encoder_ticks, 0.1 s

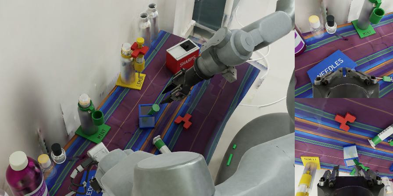R joints -24 55 -32 122 -81 37 -76, 443 -22 124, 56 20 -80, -32 95 2, 40. L joints -60 -37 135 -104 -113 10 -4, 486 290 75, 40 -23 -89, -38 -92 7, 6. Camera 141 676 1068, 29 -55 -78, -89 -46 0
1777,2673,1683,3437,1128,2469,1187,40,1363,1629,3580,865,764,2165,1998,6

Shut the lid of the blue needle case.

1840,2689,1648,3410,1223,2433,1159,41,1399,1635,3568,862,777,2149,1985,6
